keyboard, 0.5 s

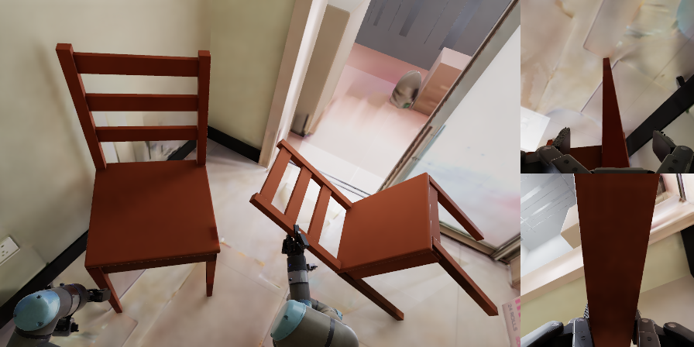R 312 1076 686, -10 -24 97, -48 86 16, 37. L -364 1038 372, 0 88 47, -100 2 -4, 87. Camera 1447, 12 74 67, 99 -16 0

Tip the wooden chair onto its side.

R> f8 s21 k1 q2 l1 x37
